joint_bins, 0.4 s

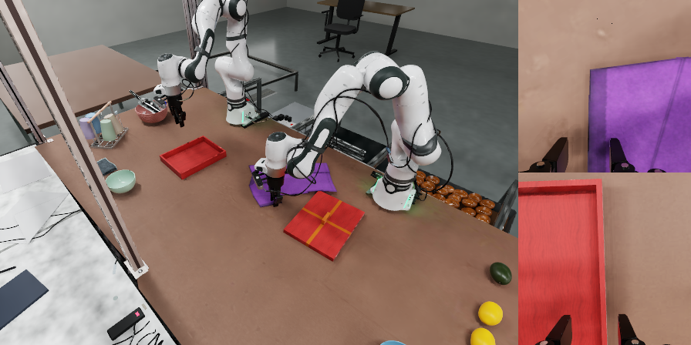R joints 10 -12 -7 -148 0 137 6, 426 -499 180, 0 0 -100, -4 -100 0, 41. L joints -44 24 -1 -131 3 155 -19, 380 157 22, 1 0 -100, -47 -88 0, 37. Camera 1082 759 972, -54 -54 -64, -71 71 0

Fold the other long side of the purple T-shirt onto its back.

128 128 128 128 128 128 128 114 128 129 128 129 128 128 128 1
